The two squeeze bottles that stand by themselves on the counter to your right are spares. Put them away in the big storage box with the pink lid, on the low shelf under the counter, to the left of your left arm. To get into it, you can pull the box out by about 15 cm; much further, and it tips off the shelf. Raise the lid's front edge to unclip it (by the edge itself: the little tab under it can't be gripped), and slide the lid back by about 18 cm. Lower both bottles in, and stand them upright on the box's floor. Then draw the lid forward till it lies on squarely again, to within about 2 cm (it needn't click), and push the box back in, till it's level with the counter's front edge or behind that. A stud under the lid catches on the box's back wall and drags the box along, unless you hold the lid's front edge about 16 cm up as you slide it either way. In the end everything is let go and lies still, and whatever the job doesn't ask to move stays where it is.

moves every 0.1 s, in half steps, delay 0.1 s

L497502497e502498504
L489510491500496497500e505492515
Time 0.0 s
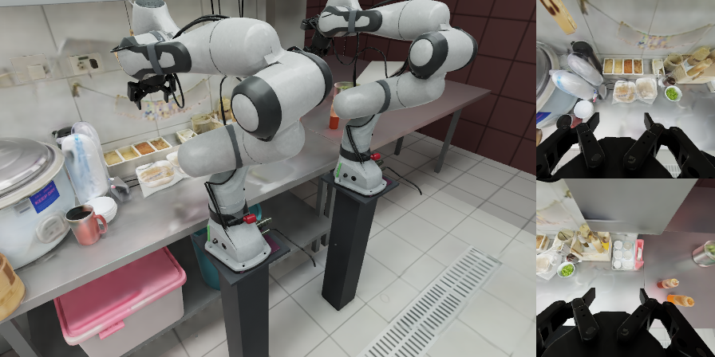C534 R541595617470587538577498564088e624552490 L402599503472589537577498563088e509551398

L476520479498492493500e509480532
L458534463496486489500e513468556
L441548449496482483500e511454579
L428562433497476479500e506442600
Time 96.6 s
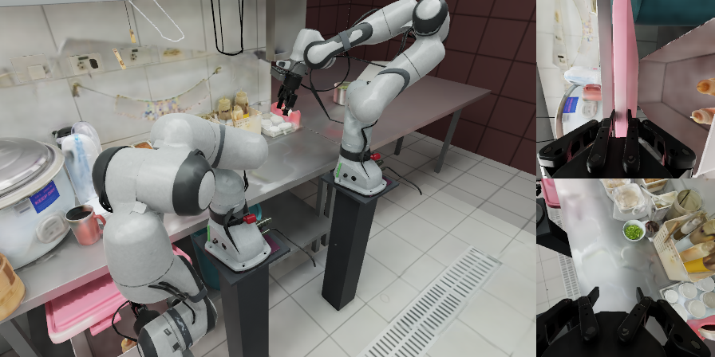C534 R512639590468594489467500594077e638542552 L397709398432515572511599490026e451581367

hold
L501504498
L500506497
L501506498
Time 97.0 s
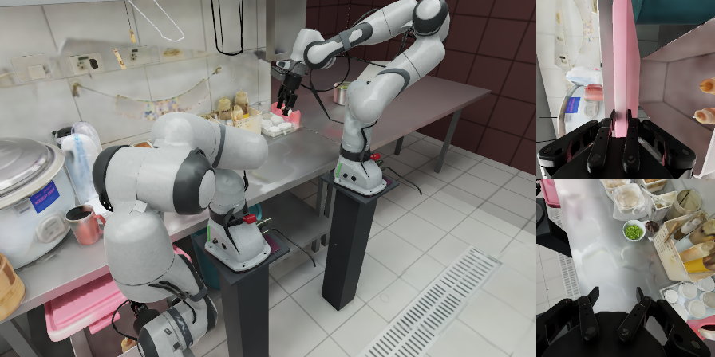C534 R512639590468594489467500594077e638542552 L397708399432514572509599490026e452581367

L501506498
L500506500
L500508500
L500508500
L500506500
L498506499
L498506499
L498504496
L500504497
hold
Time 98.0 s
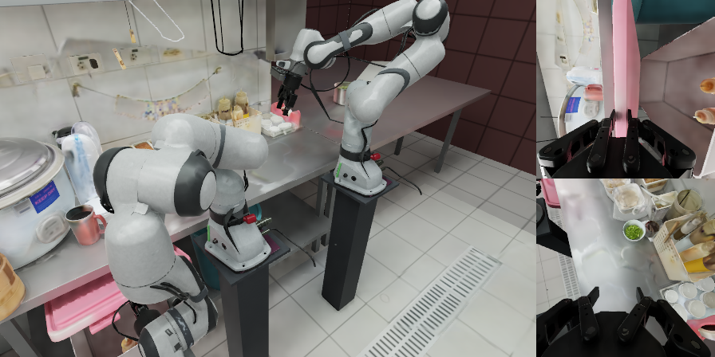C534 R512639590468594489467500594077e638542552 L397709399432513572509599490026e452582367

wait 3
L507516492
L513532488500504497490
L517552483
L523570483
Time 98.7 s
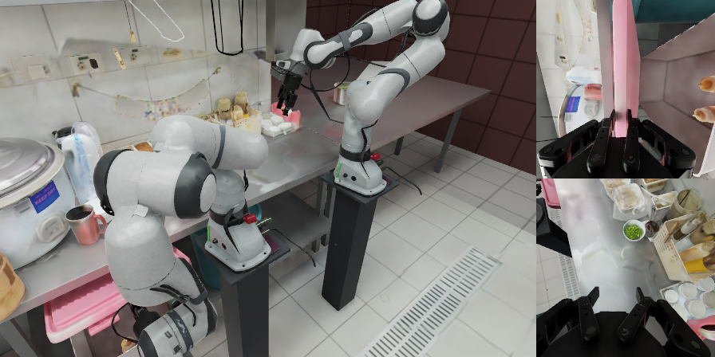C534 R512639590468594489467500594077e638542552 L397711397432513572508599490026e452584366

L526582483
L527590484
L526592485
L526592488
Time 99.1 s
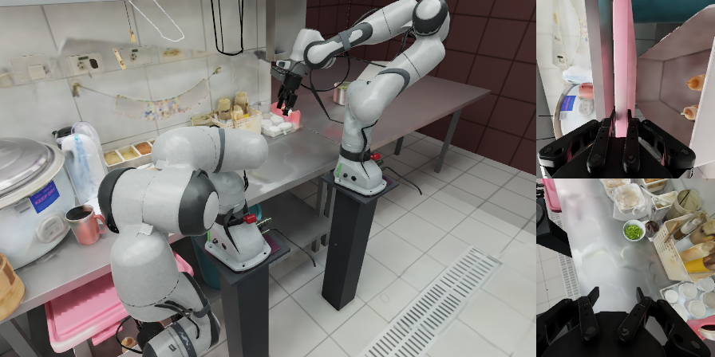C534 R512639590468594489467500594077e638542552 L398719395431513572508599491025e453592365

L523594491
L522596493500506497490
L521596494498506496490
L520598496498506496490
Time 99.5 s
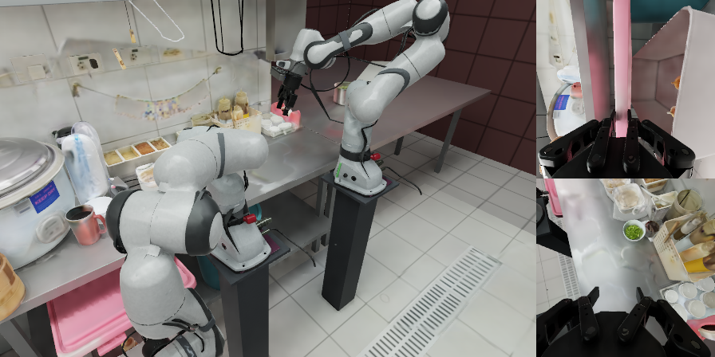C534 R512639590468594489467500594077e638542552 L400731393431512572508599491025e454605363

L518596497498506496490
L517590496498506496490
L517580496497506495490
L517572496497506495490
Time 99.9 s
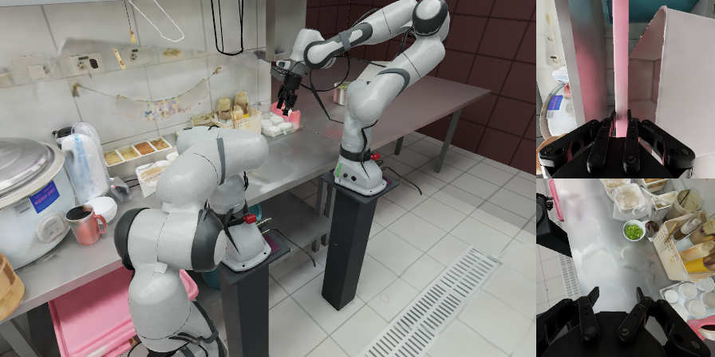C534 R512639590468594489467500594077e638542552 L400741393431511572507599492025e455615364

L517564496497506495490
L515558495495506493490
L514554496495506493490
L514552496494506492490
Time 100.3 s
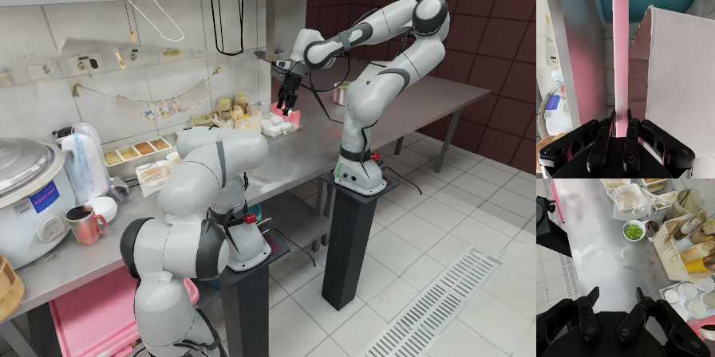C534 R512639590468594489467500594077e638542552 L401745393431509572506600493025e455621365

L515550495494506492490
L515546495494506492490
L515544495494504492490
L515544495494504492490
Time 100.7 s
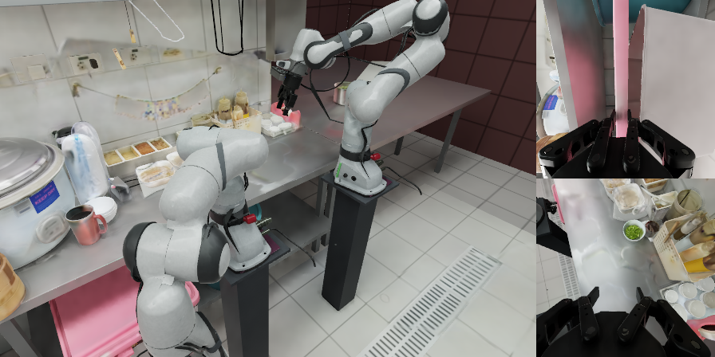C534 R512639590468594489467500594077e638542552 L401748393431509572506600493025e455624365

L517538496494504492490
L517534496494504492490
L517530496494506492490
L515528495494506492490
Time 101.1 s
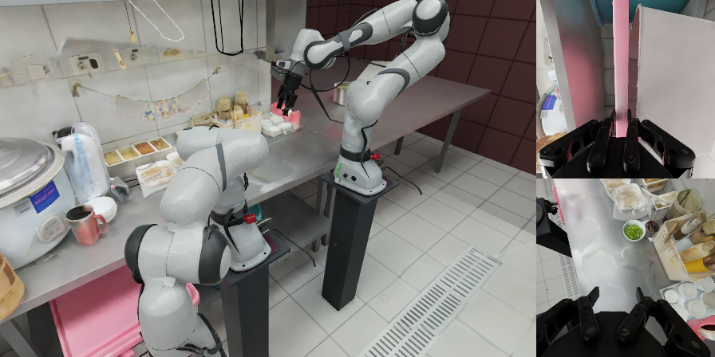C534 R512639590468594489467500594077e638542552 L401750393431509572506600493025e456626366

L514528496494506492490
L514526496494504492490
L512522495494504492490
L512520495494504492490
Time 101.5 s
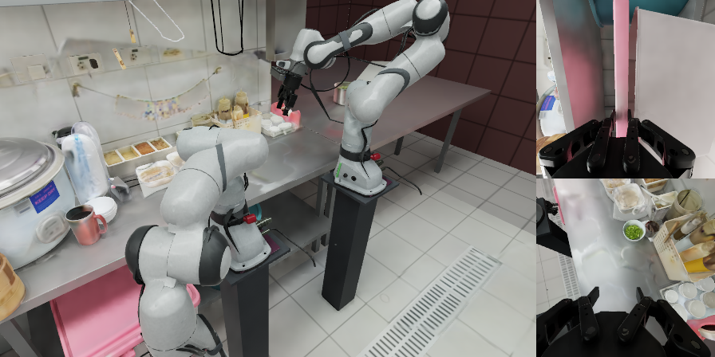C534 R512639590468594489467500594077e638542552 L401752393432510573507599492025e455627366

L511514494495502493490
L508508494
L508506494
L508506494
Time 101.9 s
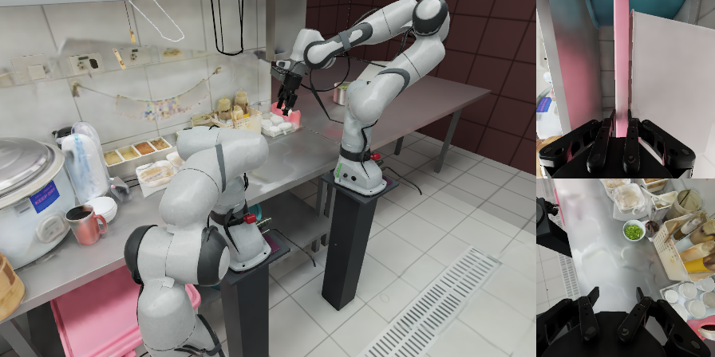C534 R512639590468594489467500594077e638542552 L401753393433512573508599491025e455627366

L508506494
L508506494
L508506494
L508506494
L508506494
L508506494
L508506494
L508506494
L508506494498500496531
L508506494497500497531
L508506494497500497531
L500496503500500500522
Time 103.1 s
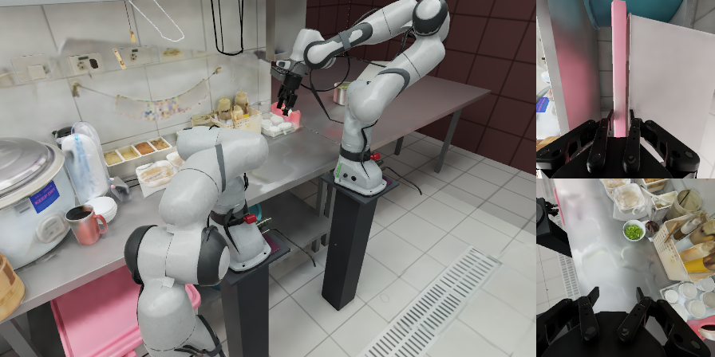C534 R512639590468594489467500594077e638542552 L404755391434516573511599489043e455627366

L490488512503500503513
L484484515505500504500
L484484515505500504500
L488486514
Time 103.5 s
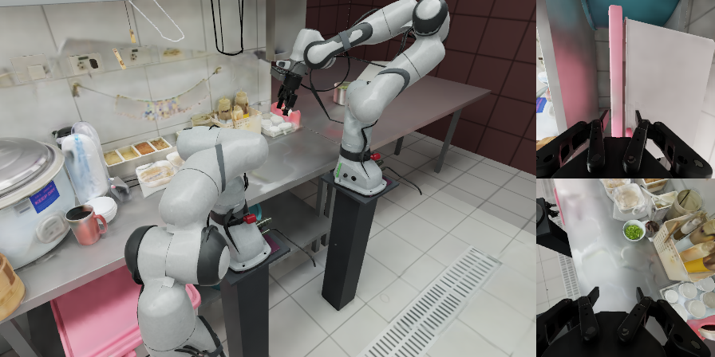C534 R512639590468594489467500594077e638542552 L403755391434516573511599489056e455627366

L494488510
L499490504
L502492501
L501492498
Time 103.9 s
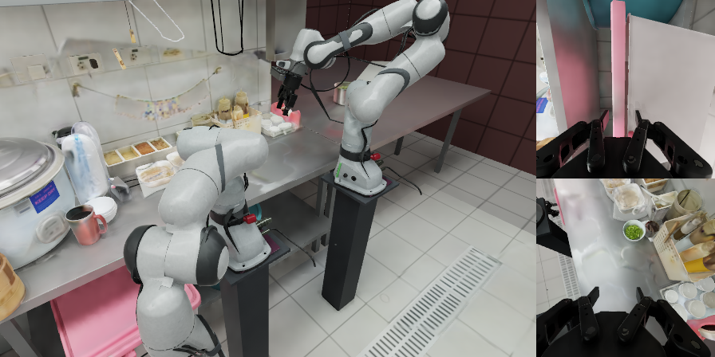C534 R512639590468594489467500594077e638542552 L402754393434514574510599490056e454627366

L501494496
L490496496500502503500
L480500499500506503500
L473502503500506500500
L471504506
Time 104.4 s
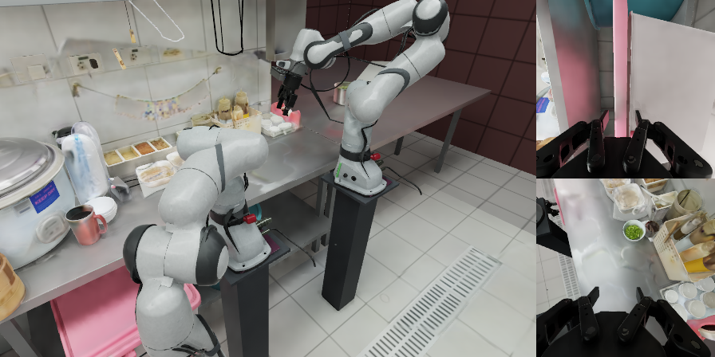C534 R512639590468594489467500594077e638542552 L401753393434513574509599490056e454627366

L471506515
L473508519
L469510526
L464510535
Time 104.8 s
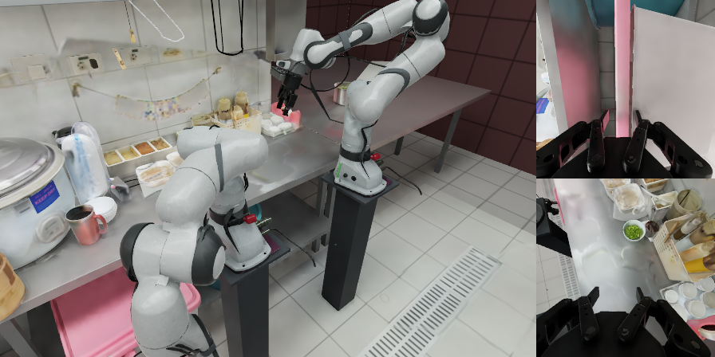C534 R512639590468594489467500594077e638542552 L399752393435513575509599490056e452626366

L458510543
L450510552
L445510558
L442510564
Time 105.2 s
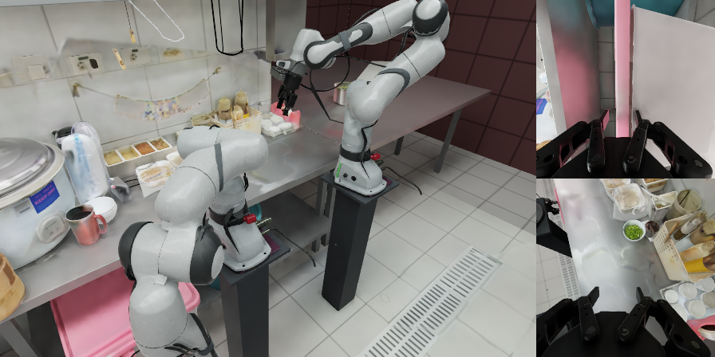C534 R512639590468594489467500594077e638542552 L397752394436514575509599489056e451626366

L444510565
L445510564
L448508563
L449510562
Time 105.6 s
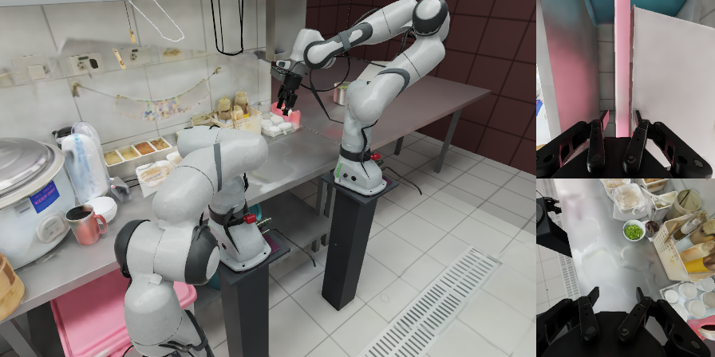C534 R512639590468594489467500594077e638542552 L393753399436514576510599490056e449625367

L449508562
L449508562
L449508562
L449508562
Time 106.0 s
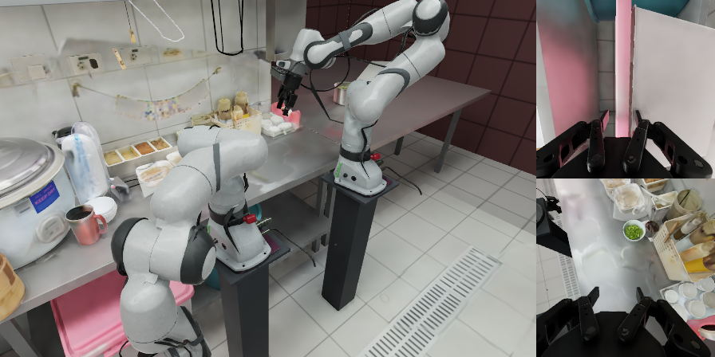C534 R512639590468594489467500594077e638542552 L389753403436514576510599490056e447625367

L449508562
L449508562e456506517
L449508562e454506516
L451508563
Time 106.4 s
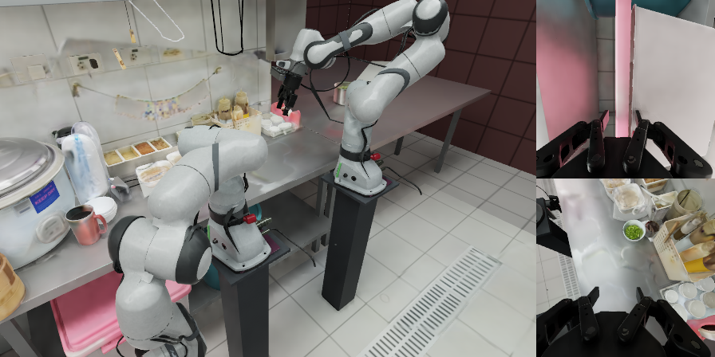C534 R512639590468594489467500594077e638542552 L385752407436514575510599491056e445625368

L454510563
L454510563
L452510562
L452510562
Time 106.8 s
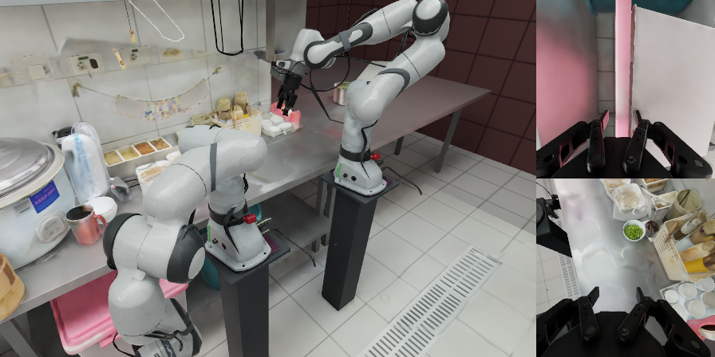C534 R512639590468594489467500594077e638542552 L382752411436514576510599490056e442624369

L452510562
L452510562
L451510563e456508520
L451510563e455510522
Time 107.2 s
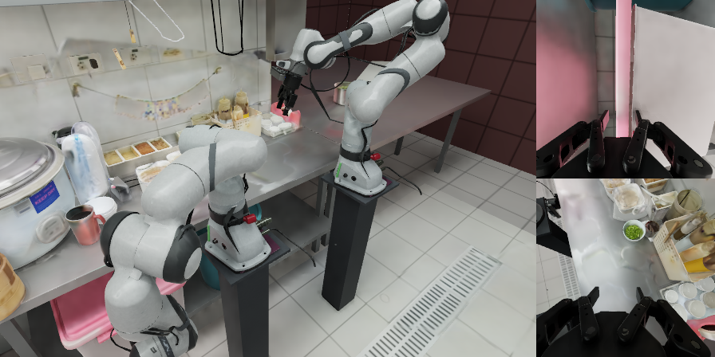C534 R512639590468594489467500594077e638542552 L378752415436514576510599490056e440624370

L452510564
L452510564
L454510563
L454510563
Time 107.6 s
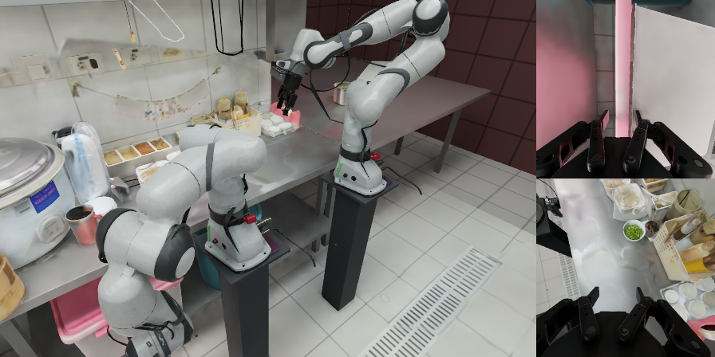C534 R512639590468594489467500594077e638542552 L375753420436514576510599490056e436624371

L456508560
L459508557e462512523
L485506527e474506515
L508504497
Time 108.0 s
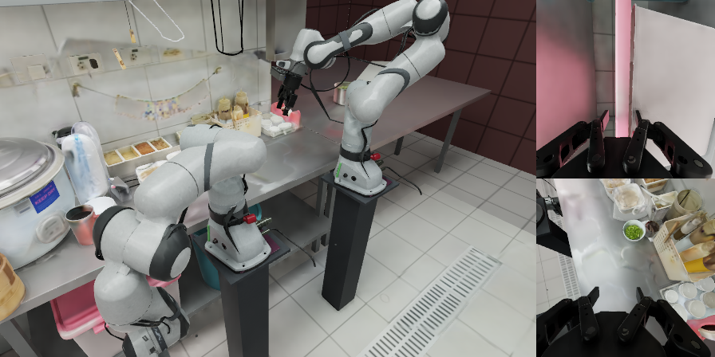C534 R512639590468594489467500594077e638542552 L372753423436514576510599490056e435624372

L531500474
L548492451497498500500
L560484433491498498500
L561476429490500496500
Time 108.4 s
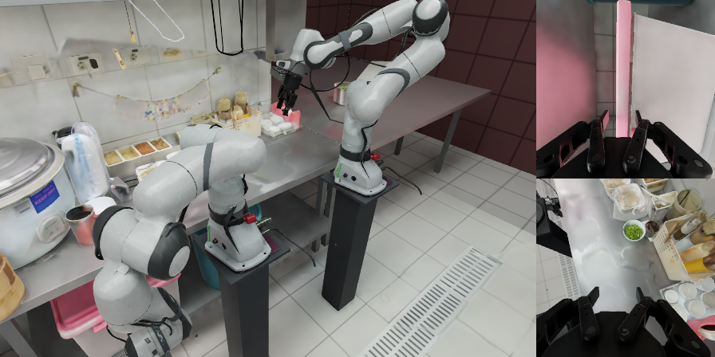C534 R512639590468594489467500594077e638542552 L377752419436515575511599490056e435622371

L568450427482500490500
L574430427475502483500
L581412425467502477500
L584404424461502472500
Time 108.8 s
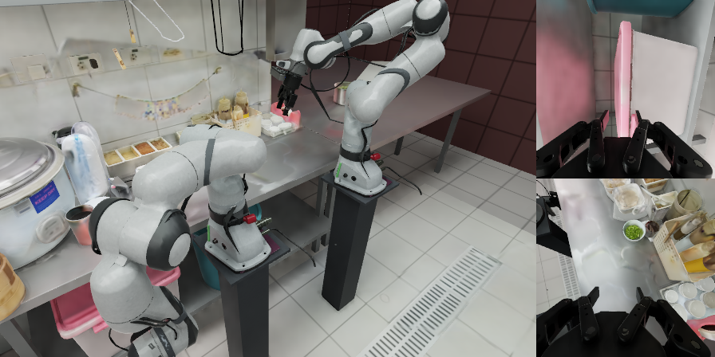C534 R512639590468594489467500594077e638542552 L386745407437525574517597482056e437609369

L563426449470502477500
L541452477479502485500
L521484500487502491500
L512510508491502492500
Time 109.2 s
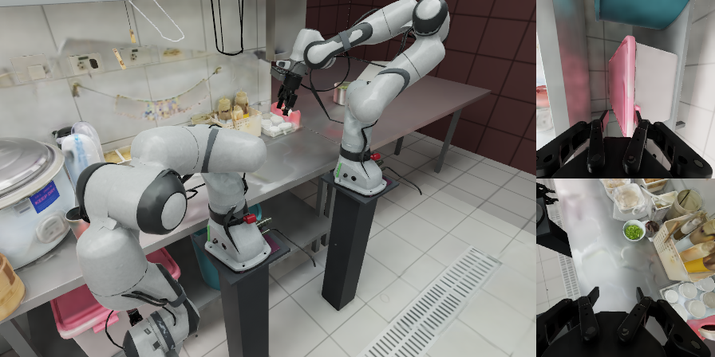C534 R512639590468594489467500594077e638542552 L393734399439536571524593473056e437592369

L508522507492502493500
L506524500493500496500
L500518494494500498500
L498514493
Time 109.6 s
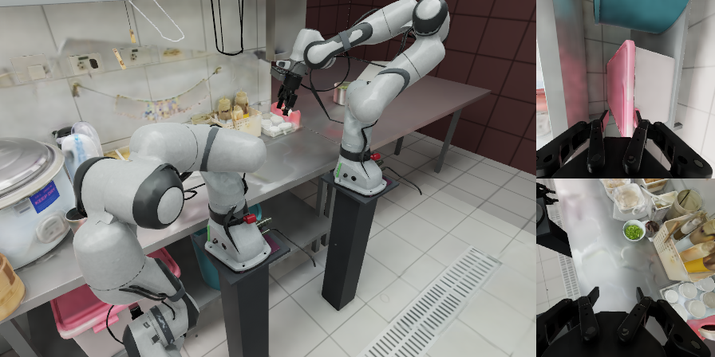C534 R512639590468594489467500594077e638542552 L394735401441540570526592470056e436589370

L500510494
L498506496
L498504496
L498504496
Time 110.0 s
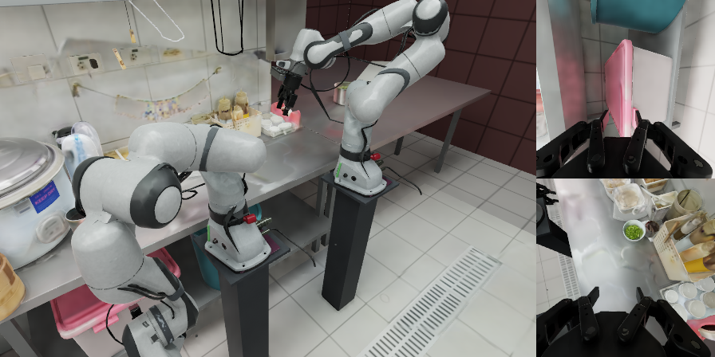C534 R512639590468594489467500594077e638542552 L394736401441541570527591469056e436590371

L497504497
L497504497
L497502497
hold
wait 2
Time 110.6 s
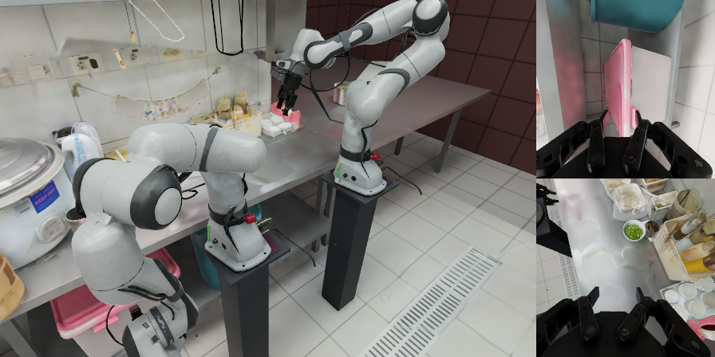C534 R512639590468594489467500594077e638542552 L394736400441541570527591469056e435590370

hold
hold
hold
hold
